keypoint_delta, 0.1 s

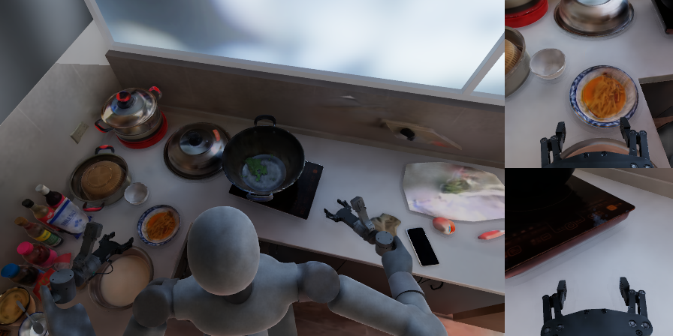R 318 1189 539, -53 37 76, 82 0 57, 70. L -506 1048 359, 23 60 77, 96 0 -29, 70. Camera 1235, -2 85 53, 100 3 0

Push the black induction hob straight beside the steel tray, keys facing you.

R492504504494499494500498502
